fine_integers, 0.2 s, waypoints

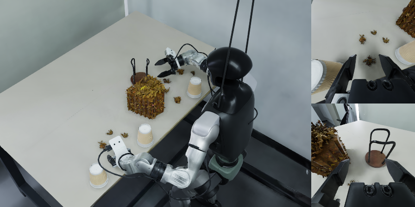R 436 -132 99, 62 70 -37, 74 -67 -3, 82. L 272 325 68, 76 -25 -59, -30 -96 3, 55. Camera -321 786 1145, 44 -52 -73, -76 -65 0
43622,-13184,9926,-20768,-8931,-13933,8220,27164,32476,6846,26425,-3802,13299,5465

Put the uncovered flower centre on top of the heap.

43613,-13193,9914,-20771,-8928,-13925,8220,27067,32113,5346,26488,-3897,13257,5074
